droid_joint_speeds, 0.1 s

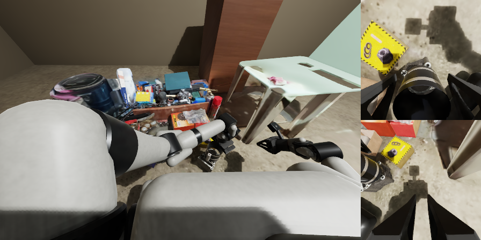R joints 42 56 45 -126 35 45 -45, 398 -387 207, 54 36 -76, 41 -90 -14, 19. L joints -22 -16 -59 -69 18 77 0, 416 -184 160, 10 -19 -98, -88 -47 0, 89. Torso joints 40. Base. Camera 63 62 755, 69 -2 -73, -2 -100 1

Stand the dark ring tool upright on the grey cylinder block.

[0.00, 0.00, 0.00, 0.00, 0.00, 0.00, 0.00, 0.78, 0.00, 0.16, 0.13, -0.82, 0.23, 0.22, 0.22, 0.00, 0.000, 0.000, 0.000, 0.00]
